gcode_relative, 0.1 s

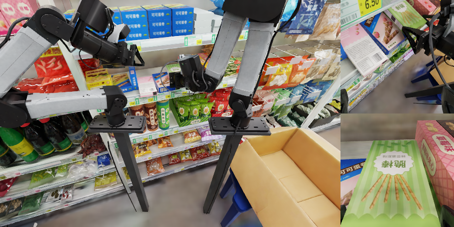R 256 -14 68, 91 28 -30, 29 -96 -1, 90. L 101 164 197, 63 -45 -64, -39 -89 24, 89. Camera -426 0 419, 76 4 -65, 4 -100 -2

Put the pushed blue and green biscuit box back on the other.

T1 G91 G1 X-7.6 Y-3.8 Z3.5 A-0.2 B0.0 C-0.4 S91.0
T2 G91 G1 X0.0 Y0.0 Z0.0 A0.0 B0.0 C0.0 S88.6
